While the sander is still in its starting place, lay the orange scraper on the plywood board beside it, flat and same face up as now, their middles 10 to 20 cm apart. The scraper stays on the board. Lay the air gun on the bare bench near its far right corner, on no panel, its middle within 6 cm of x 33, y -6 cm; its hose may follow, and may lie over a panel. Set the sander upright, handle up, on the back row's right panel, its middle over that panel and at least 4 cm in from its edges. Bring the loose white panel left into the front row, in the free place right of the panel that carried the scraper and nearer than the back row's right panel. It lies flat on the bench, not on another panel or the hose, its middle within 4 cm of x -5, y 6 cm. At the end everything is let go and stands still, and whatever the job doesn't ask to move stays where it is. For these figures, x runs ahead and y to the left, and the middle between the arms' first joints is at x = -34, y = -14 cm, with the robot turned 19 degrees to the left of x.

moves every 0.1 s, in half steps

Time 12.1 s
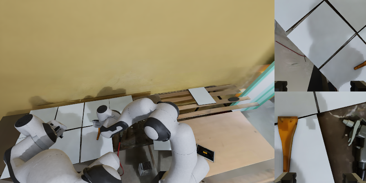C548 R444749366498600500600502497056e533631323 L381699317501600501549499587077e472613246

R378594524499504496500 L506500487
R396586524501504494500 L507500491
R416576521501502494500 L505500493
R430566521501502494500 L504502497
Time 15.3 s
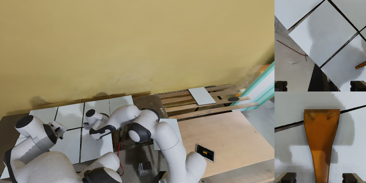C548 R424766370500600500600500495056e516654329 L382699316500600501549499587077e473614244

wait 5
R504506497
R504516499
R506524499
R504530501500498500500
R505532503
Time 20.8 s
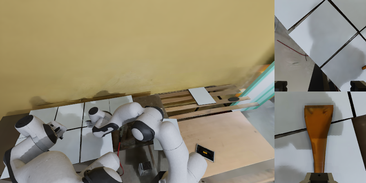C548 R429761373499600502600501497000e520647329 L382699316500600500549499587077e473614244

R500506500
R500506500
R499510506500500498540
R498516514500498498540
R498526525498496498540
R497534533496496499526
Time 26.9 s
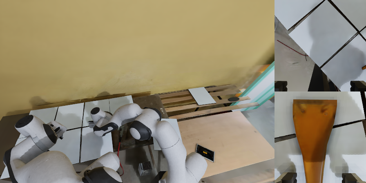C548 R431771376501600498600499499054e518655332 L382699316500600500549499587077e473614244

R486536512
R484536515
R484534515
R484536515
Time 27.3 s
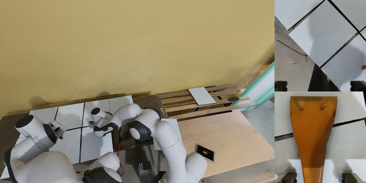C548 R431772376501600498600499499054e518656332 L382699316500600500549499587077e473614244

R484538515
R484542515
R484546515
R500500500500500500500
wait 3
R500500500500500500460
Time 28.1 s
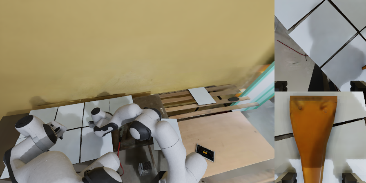C548 R431772376501600498600499498048e518656332 L382699316500600500549499587077e473614244

R500500500500500500460
R500500502500500500460
R500500502502498500468
R500500502502498500468
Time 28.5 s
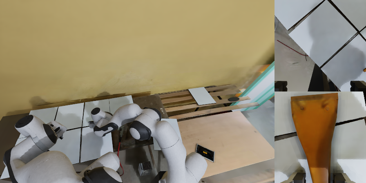C548 R431772376501600497600499498032e518656332 L382699316500600500549499587077e473614244

R500500502502498500468
R500490502
R500480502
R504460501
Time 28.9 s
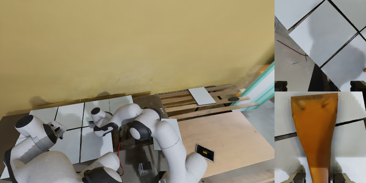C548 R431771376501600498600499499032e519654332 L382699316500600500549499587077e473614244

R510444501
R528432500
R546428499
R552438498
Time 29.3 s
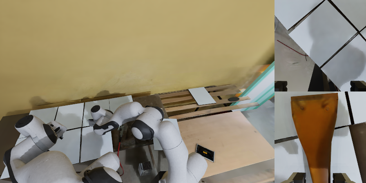C548 R433762377501600499600499499032e521648330 L382699316500600500549499587077e473614244

R550452497
R533472493
R517486491
R505496491
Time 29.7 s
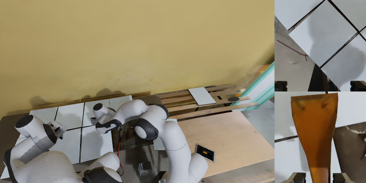C548 R439757377502600500600498499032e525642329 L382699316500600500549499587077e473614244

R499500492
R495500495
R495500497
R496498499
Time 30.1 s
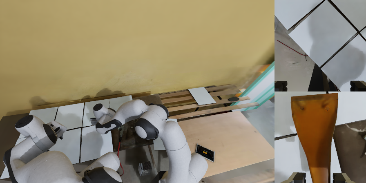C548 R439757376502600499600498499032e525642329 L382699316500600500549499587077e473614244

hold
hold
hold
R498504500
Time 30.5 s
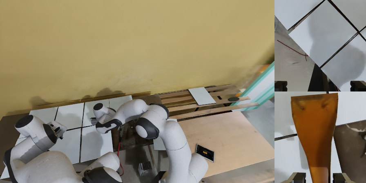C548 R439757376501600499600499499032e525642329 L382699316500600500549499587077e473614244

R498504500
R498504500
R498504500
R498504500
R498504500
R498504500
R498504500
R498504500
R496502501
R496502503
R496500503
R496500503
R496500503
R496500503
R509500503
R519500503500498500490
R547498503500492500490
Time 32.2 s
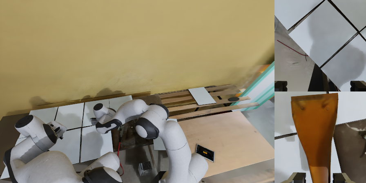C548 R439757376502600498600498500032e526642330 L382699316500600500549499587077e473614244

R576498505500488500490
R618496503500484502490
R648488500502480502490
R681478493502476502490
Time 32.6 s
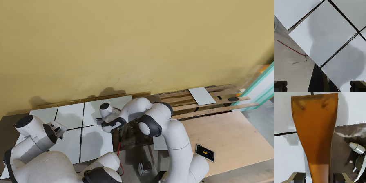C548 R452760379501600497600499508032e532639331 L382699316500600500549499587077e473614244

R702470488504472501490
R714468482504470501490
R717468480504468501490
R717470478504468499490
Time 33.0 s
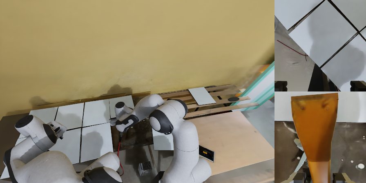C548 R476760381501600496598500521032e543630330 L382699316500600500549499587077e473614244

R713472476506468501490
R709472477506468501490
R705474476506468501490
R705474476506468499490
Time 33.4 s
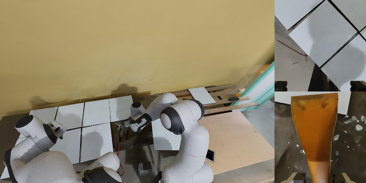C548 R506759382501600496593501538032e557622326 L382699316500600500549499587077e473614244

R701474476506468499490
R699474478506468501490
R697474479504470501490
R695476479504470501490
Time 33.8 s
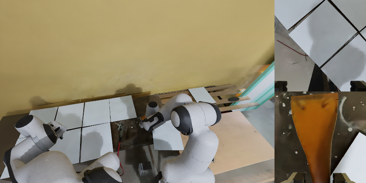C548 R540758383500600497584502555032e569617320 L382699316500600500549499587077e473614244

R691476478504470499490
R687478478506470499490
R685478478506470499490
R685480480506470499490 L505502507500502500479
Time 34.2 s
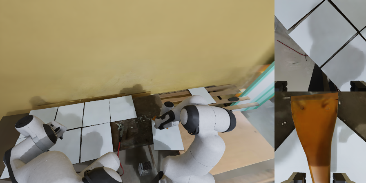C548 R565757383500600497575502566032e578615316 L382699316500600500549499587077e473614244

R687480482506470499490 L513506516500504500479
R688482484506470499490 L528514536500510500492
R686482486504470497490 L541522555498516500510
R685482495504472497490 L558536578498524502500
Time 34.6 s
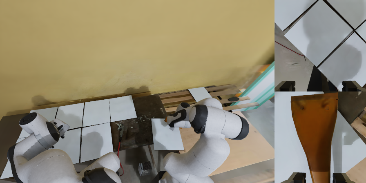C548 R598756382499600499561501579032e588615312 L386699321501600501554499584057e471613244

R684484499502472498490 L569548597498530502500
R682494501500472500490 L581560619500532502500
R680506503500472502490 L589570632500534502500
R679528508498470502490 L594578640498534502500
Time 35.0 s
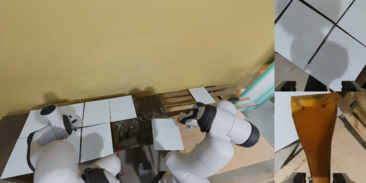C548 R627752381501600500548499588032e597617310 L399704337501600502569498573056e466612247

R679546508499470504490 L596584641496532503500
R675570510499472504490 L602588639496532503500
R673588510498472502490 L603592636494534503500
R666612512498480502490 L608594629496536503500
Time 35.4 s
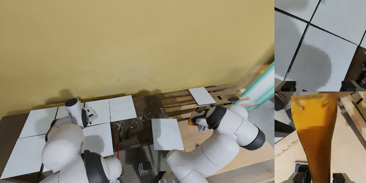C548 R653759382500600501536499593032e611626312 L416714357501600502582498557056e458607259

R655630511496488501490 L612594625496540503500
R639650512496494501490 L618600612496546501500
R627662511 L626606598496552501500
R617670513 L631614567498560500500
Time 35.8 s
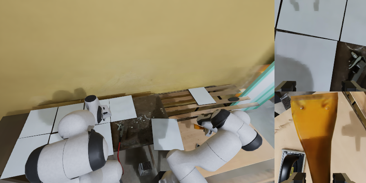C548 R672779382498600500533500594032e626644318 L436726371501600501594499535056e454605277

R615674513 L635620540498564500500
R603670511 L632620503498560500500
R591666511 L628616475500552500500
R570654508 L615608459502544500500
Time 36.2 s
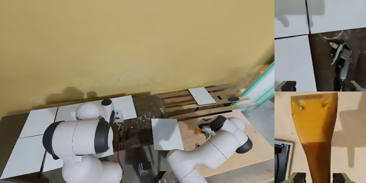C548 R685804382497600500533501594032e635667322 L457741373500600499600500505056e456607293

R554642508 L606600452502538500500
R538622509499498494490 L583592457502532500500
R529604508497496494490 L566590466502526500500
R523582507497496494490 L541586478502518500500
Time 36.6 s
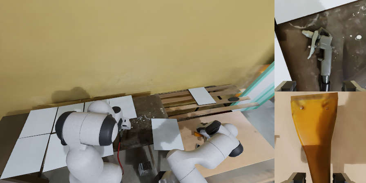C548 R688823383497600501534500594032e637686324 L470752367500600499599499490056e459609302

R521564507497496494490 L526584484502510500500
R517544508497496494490 L513572490
R517532506497496494490 L507560495
R515520504497496494490 L504542499
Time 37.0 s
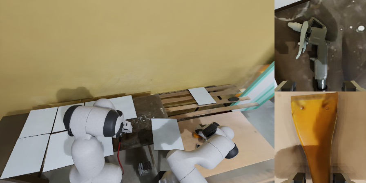C548 R689830383497600501534500594032e637695324 L472761365501600499599499486056e460613311

R513512504497496494490 L503528504
R512506502495496495490 L505520505
R510502502495496495490 L505516505
R510502501495496495490 L505516503
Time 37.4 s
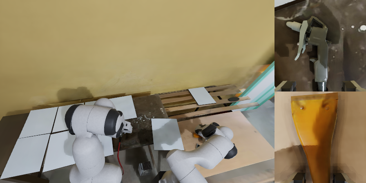C548 R689831384497600501534500594032e637697324 L472762365501600499599499486056e460614313

R508502501495496495490 L504516501
R508502499495496495490 L504516499
R508502499 L502514500
R506502499 L502508500
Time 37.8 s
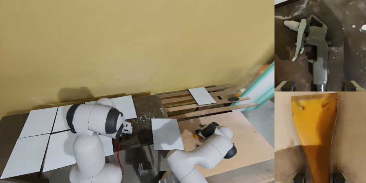C548 R690831383499600500531501595032e636697324 L473764365501600500599499487056e461615315

hold
hold
L498496502
L498496500
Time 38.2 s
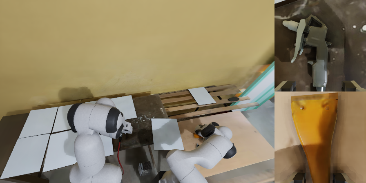C548 R690832383500600499531501595032e636698324 L473764365501600500599499487056e461615316

L498496500
L500496498
L500496498
L500496498
L500496498
L500496498
L500496498
L500496498
L500496498
L500496498
L500496498
L500496498
L500496498
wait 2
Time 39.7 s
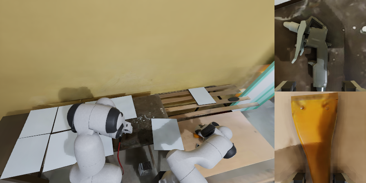C548 R690832384500600499532501595032e636698324 L473764366501600500599499487056e461615316

hold
L499500496
L499500496
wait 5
R498500500500500500525 L500514500
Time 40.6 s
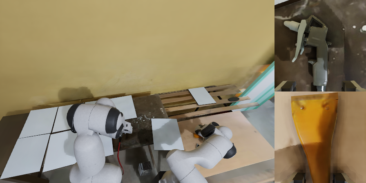C548 R690832384500600499532501595032e636698324 L473764365500600500599500487056e461615315

R498498500500500500525 L498526502
R498498500500500500524 L498542502500502500500
R500498498500500500506 L497556505
R500498498 L497560507
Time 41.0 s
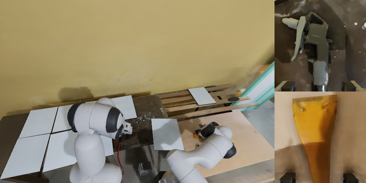C548 R690832384500600499532501595057e636698324 L472765364500600499599500486056e461616317

L499560510
L500548514
L501538518
L501530520
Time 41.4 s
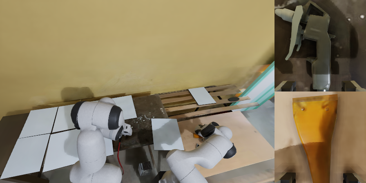C548 R690832384500600499532501595057e636698324 L472769363500600499599499486056e462618321

L501524520
L501524518
L501524518
L502524514
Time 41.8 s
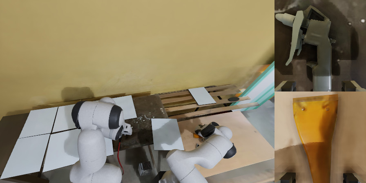C548 R690832383500600499532501595057e636698324 L472770365500600500599500486056e462619322

L501522508
L500516502
L500508500
hold
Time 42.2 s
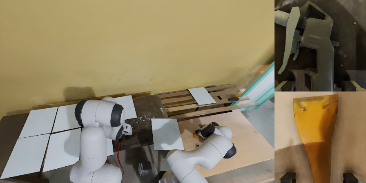C548 R690832383500600499532501595057e636697324 L472773366500600500599500486056e463622325

L500494498
L500490498
L500490498
L500490498
L500490498
L500490498
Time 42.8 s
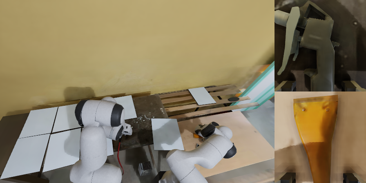C548 R690831383500600499532501595057e636697325 L472773366500600500599500486056e463622326

L500492498
L499492496
L499494494
L499496492
